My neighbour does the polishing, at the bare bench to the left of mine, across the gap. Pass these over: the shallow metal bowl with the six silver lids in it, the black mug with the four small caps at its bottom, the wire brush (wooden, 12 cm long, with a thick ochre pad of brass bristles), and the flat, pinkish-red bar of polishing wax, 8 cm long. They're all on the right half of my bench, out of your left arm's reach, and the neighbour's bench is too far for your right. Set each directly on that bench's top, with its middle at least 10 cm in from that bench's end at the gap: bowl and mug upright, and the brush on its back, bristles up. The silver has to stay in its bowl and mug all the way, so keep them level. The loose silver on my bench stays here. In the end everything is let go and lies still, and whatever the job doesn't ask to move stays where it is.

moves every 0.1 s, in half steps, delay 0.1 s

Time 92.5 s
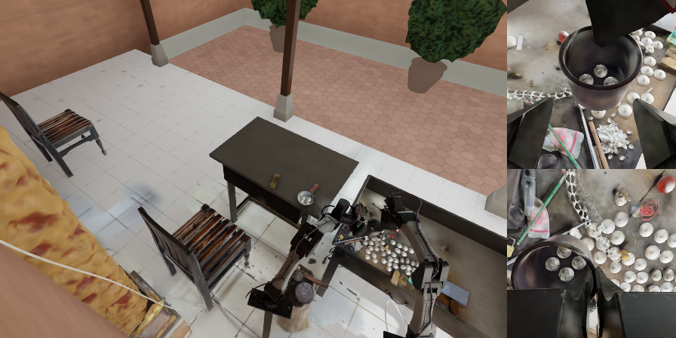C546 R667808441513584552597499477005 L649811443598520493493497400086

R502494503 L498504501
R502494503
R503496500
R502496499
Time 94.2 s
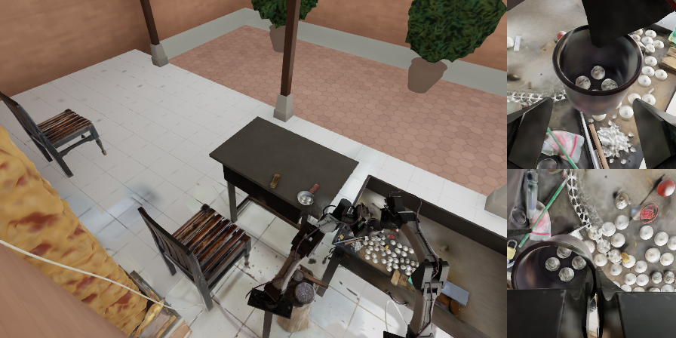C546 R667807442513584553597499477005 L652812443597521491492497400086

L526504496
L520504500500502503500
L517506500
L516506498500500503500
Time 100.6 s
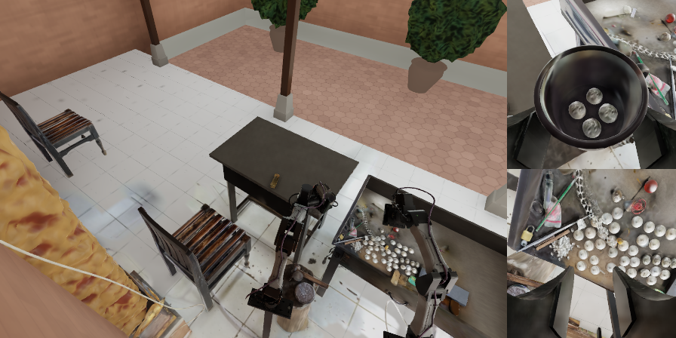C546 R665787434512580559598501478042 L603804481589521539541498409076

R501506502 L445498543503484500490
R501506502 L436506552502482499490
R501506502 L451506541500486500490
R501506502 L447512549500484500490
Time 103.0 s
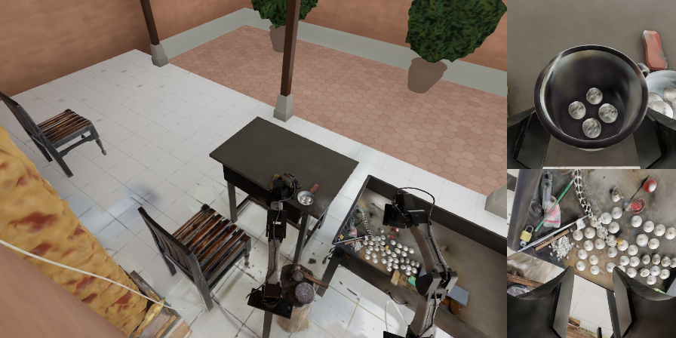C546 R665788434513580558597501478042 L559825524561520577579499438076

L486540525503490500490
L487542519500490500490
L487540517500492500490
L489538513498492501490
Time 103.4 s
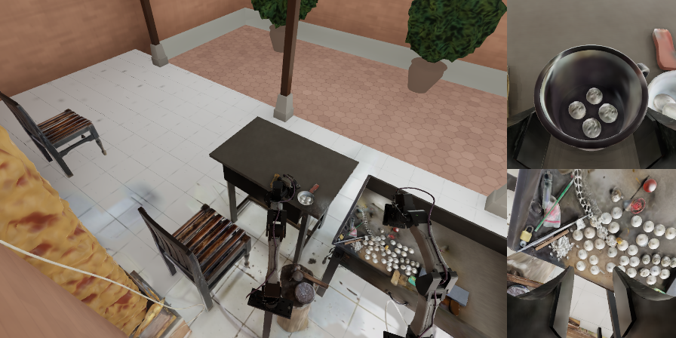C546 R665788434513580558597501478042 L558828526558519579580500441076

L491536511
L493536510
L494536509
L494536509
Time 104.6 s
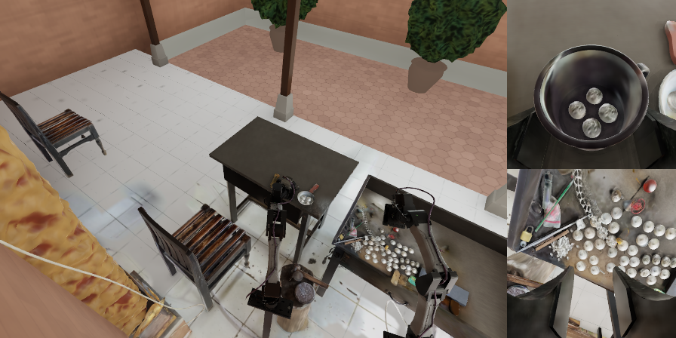C546 R665788434513580558597501478042 L557832527556518581582500443076

L497514500
L498512497
L498512497
L498512497
L498512497
L498512497
L498512497
L498512497
L498512497
L498512497
L498512497
L499512496
L499512496
L499512496
L499512496
L499512496
L499512496
L500510497497500500514
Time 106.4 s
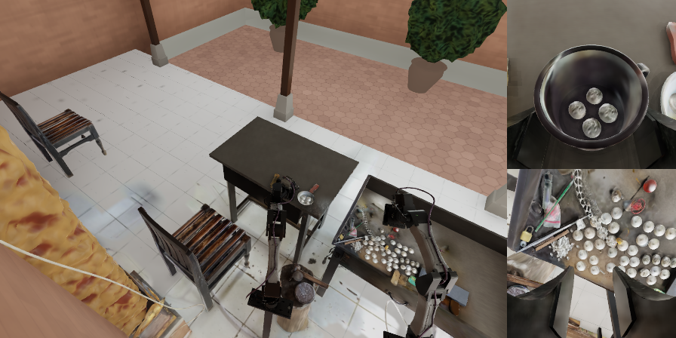C546 R665788434513580558597501478042 L557832528556518581582500443076

L498510497497500500511
L500510497497500500510
L500502497
hold
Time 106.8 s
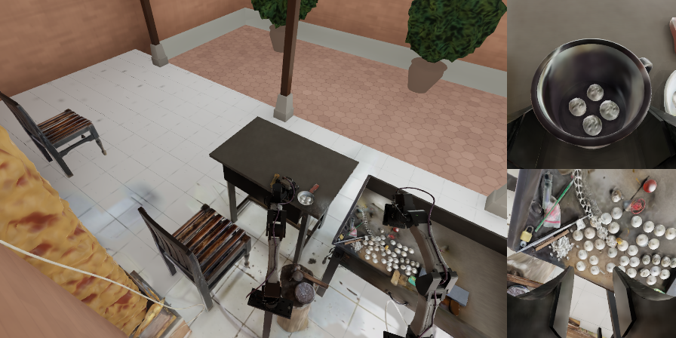C546 R665788434513580558597501478042 L557834528556519581582500443086

hold
L502492499
L502488499
L498486494
L495482489
L484476475496498501500
L474468462493498500500
L466458450491496501500
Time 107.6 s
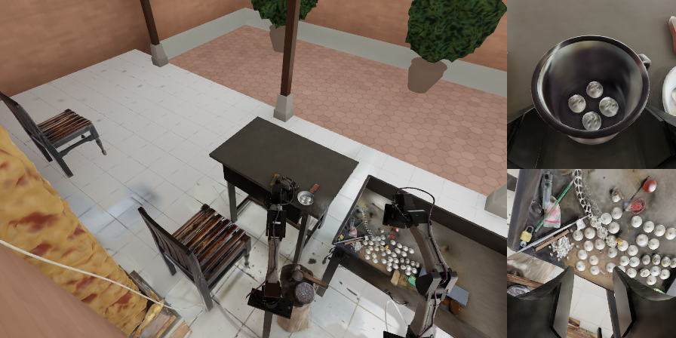C546 R665788434513580558597501478042 L556834526555519581583500444086

L463446450493496500500
L465424452
L468404456
L480396470506502498500
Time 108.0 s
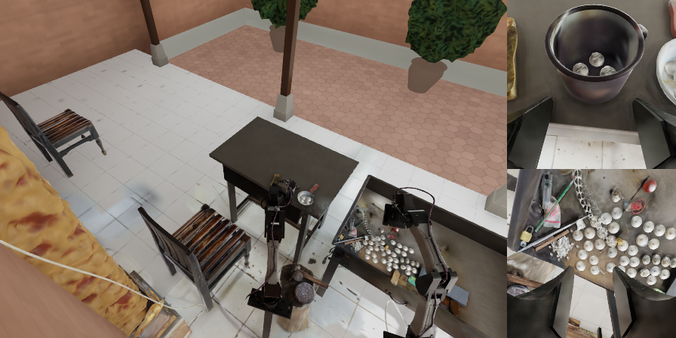C546 R665788434513580558597501478042 L550834517552526581584497447086

L491390481510504497500
L504398492515506497500
L511412495515508497500
L512420499515508497500
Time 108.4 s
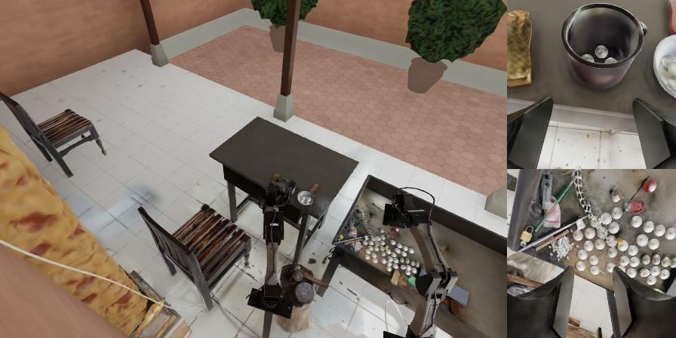C546 R665788434513580558597501478042 L546830514551528582586496448086

L512420499515508497500
L513418501516508498500
L513418501516508498500
L511422502516506498500
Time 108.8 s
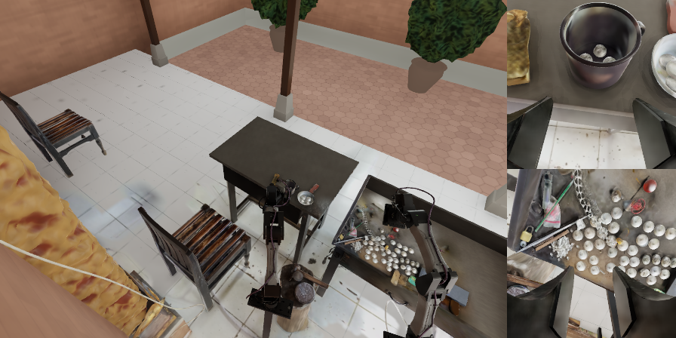C546 R665788434513580558597501478042 L547828514551528581585496448086

L507438502513504498500
L505466504509502499500
L502490503
L501500504
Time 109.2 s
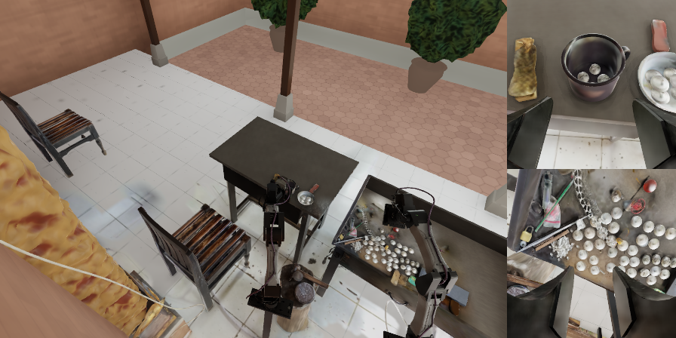C546 R665788434513580558597501478042 L548820514553523581584498446086

L501500504
L501500504
L501500504
L501500504
hold
L500504503
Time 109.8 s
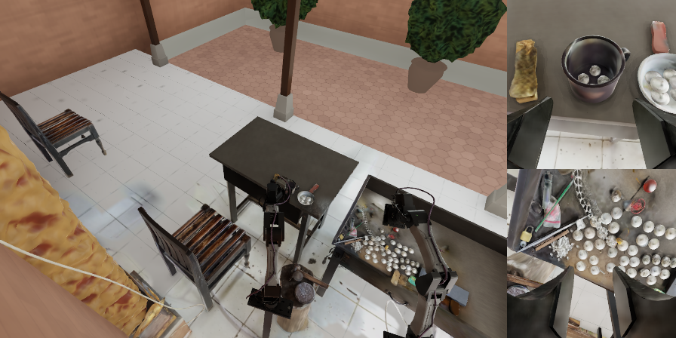C546 R665788434513580558597501478042 L548819514553522582584498446086

L498504501
L498506501
L498506501
L498508501
L498506501
L498506501
L498506501
L498506501
L498506501
L500506500
L498506501
L498506501
L498506501
L500506500
L500506500
L498506501
L500506500
L500504500
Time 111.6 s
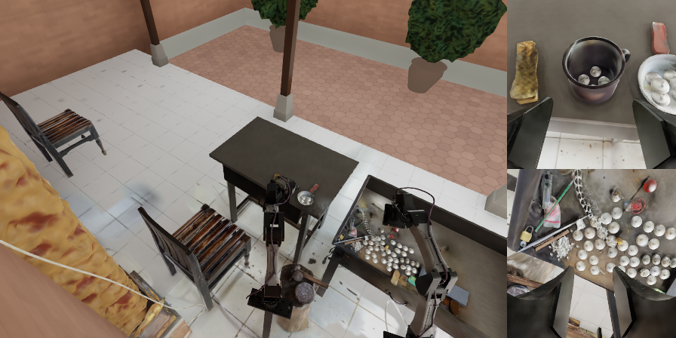C546 R665788434513580558597501478042 L548819514553521582584499446086

done
